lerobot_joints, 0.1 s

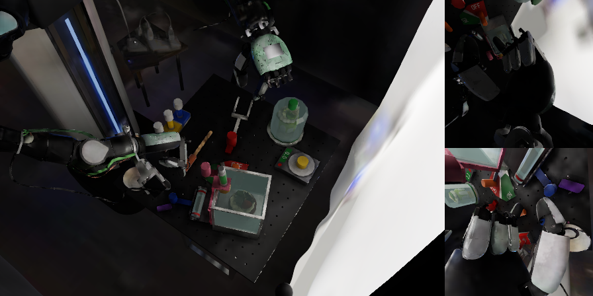R joints -33 -44 47 -75 22 -48, 404 -150 73, 10 -6 -99, -18 -98 4, 29, tips 42 102 68, 45 45 74, 24 75 5, 38 75 -8, 53 71 -22. L joints 0 -47 54 17 23 34, 446 131 173, -21 -59 -78, 94 -34 0, 35, tips 21 -103 76, 22 -42 77, 16 -73 12, 32 -74 0, 49 -73 -10. Camera 724 -396 902, -28 41 -87, 82 57 0
{"right_j1.pos": -33.3, "right_j2.pos": -44.4, "right_j3.pos": 46.6, "right_j4.pos": -75.3, "right_j5.pos": 22.0, "right_j6.pos": -48.1, "right_grip.pos": 30, "right_thumb_x.pos": 42.0, "right_thumb_y.pos": 101.5, "right_thumb_z.pos": 67.9, "right_index_x.pos": 44.5, "right_index_y.pos": 45.1, "right_index_z.pos": 73.6, "right_middle_x.pos": 24.3, "right_middle_y.pos": 74.7, "right_middle_z.pos": 5.0, "right_ring_x.pos": 37.6, "right_ring_y.pos": 74.8, "right_ring_z.pos": -8.4, "right_little_x.pos": 52.6, "right_little_y.pos": 71.2, "right_little_z.pos": -21.9, "left_j1.pos": -0.5, "left_j2.pos": -47.5, "left_j3.pos": 53.9, "left_j4.pos": 16.9, "left_j5.pos": 23.2, "left_j6.pos": 34.4, "left_grip.pos": 37, "left_thumb_x.pos": 20.7, "left_thumb_y.pos": -103.4, "left_thumb_z.pos": 76.2, "left_index_x.pos": 22.0, "left_index_y.pos": -42.3, "left_index_z.pos": 77.4, "left_middle_x.pos": 16.1, "left_middle_y.pos": -73.3, "left_middle_z.pos": 12.4, "left_ring_x.pos": 32.2, "left_ring_y.pos": -74.0, "left_ring_z.pos": 0.1, "left_little_x.pos": 49.2, "left_little_y.pos": -72.9, "left_little_z.pos": -10.0}

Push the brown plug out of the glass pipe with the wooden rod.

{"right_j1.pos": -29.0, "right_j2.pos": -45.2, "right_j3.pos": 41.6, "right_j4.pos": -74.3, "right_j5.pos": 9.2, "right_j6.pos": -42.6, "right_grip.pos": 37, "right_thumb_x.pos": 42.0, "right_thumb_y.pos": 101.0, "right_thumb_z.pos": 67.8, "right_index_x.pos": 44.5, "right_index_y.pos": 45.6, "right_index_z.pos": 73.4, "right_middle_x.pos": 24.3, "right_middle_y.pos": 74.7, "right_middle_z.pos": 5.0, "right_ring_x.pos": 37.6, "right_ring_y.pos": 74.8, "right_ring_z.pos": -8.4, "right_little_x.pos": 52.6, "right_little_y.pos": 71.2, "right_little_z.pos": -21.9, "left_j1.pos": -0.5, "left_j2.pos": -47.5, "left_j3.pos": 53.9, "left_j4.pos": 16.9, "left_j5.pos": 23.2, "left_j6.pos": 34.4, "left_grip.pos": 43, "left_thumb_x.pos": 20.7, "left_thumb_y.pos": -103.3, "left_thumb_z.pos": 76.2, "left_index_x.pos": 22.0, "left_index_y.pos": -42.4, "left_index_z.pos": 77.4, "left_middle_x.pos": 16.1, "left_middle_y.pos": -73.3, "left_middle_z.pos": 12.5, "left_ring_x.pos": 32.2, "left_ring_y.pos": -74.0, "left_ring_z.pos": 0.1, "left_little_x.pos": 49.2, "left_little_y.pos": -72.9, "left_little_z.pos": -10.0}
